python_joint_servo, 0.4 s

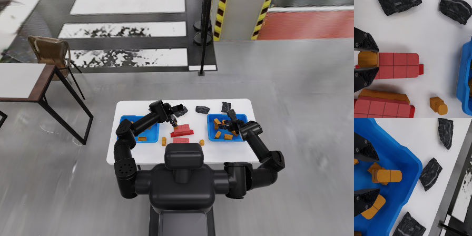R joints -26 -54 35 -88 -43 39 18, 544 -322 113, 55 33 -76, 52 -85 0, 47. L joints -66 21 -76 -72 15 48 -54, 539 37 134, 5 -34 -94, -99 -14 0, 25. Camera -197 2 1437, 52 2 -86, 0 -100 -2
right.servo_j([-0.447, -0.939, 0.605, -1.542, -0.753, 0.686, 0.306])
right.gripper.move(0.047)
left.servo_j([-1.149, 0.373, -1.335, -1.264, 0.256, 0.844, -0.939])
left.gripper.move(0.025)

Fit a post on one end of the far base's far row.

right.gripper.move(0.046)
left.servo_j([-1.139, 0.363, -1.338, -1.235, 0.252, 0.822, -0.935])
left.gripper.move(0.000)
